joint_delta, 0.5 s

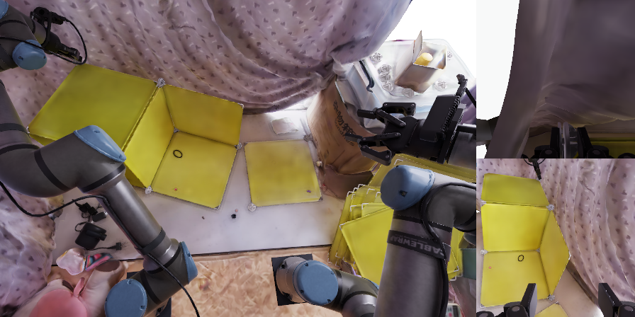R joints -113 -59 -107 -74 142 -70, 332 -325 656, 61 61 -51, 78 -57 25, 60. L joints -60 -139 -35 -79 71 48, 873 526 389, 42 -16 -89, -36 -93 0, 19. Camera 64 -7 1098, 41 -8 -91, -9 -99 5

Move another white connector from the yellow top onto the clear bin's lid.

R500500500500500500499 L517551504440495517481
